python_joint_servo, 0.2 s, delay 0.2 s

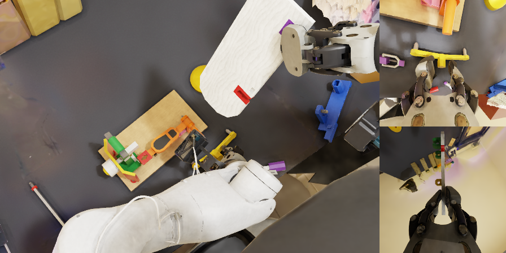R joints 109 -15 -50 -132 -112 -54 -43, 330 -186 531, 66 44 -61, -11 85 51, 8. L joints 4 -102 31 -86 -112 38 55, 325 -122 22, 45 -12 -88, 25 -94 25, 32. Camera 208 46 1001, 22 -15 -96, -56 -83 0
right.servo_j([1.910, -0.262, -0.880, -2.311, -1.956, -0.940, -0.744])
right.gripper.move(0.008)
left.servo_j([0.078, -1.773, 0.536, -1.497, -1.959, 0.656, 0.961])
left.gripper.move(0.032)

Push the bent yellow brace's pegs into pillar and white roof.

right.gripper.move(0.000)
left.servo_j([0.087, -1.769, 0.530, -1.496, -1.955, 0.660, 0.964])
left.gripper.move(0.027)
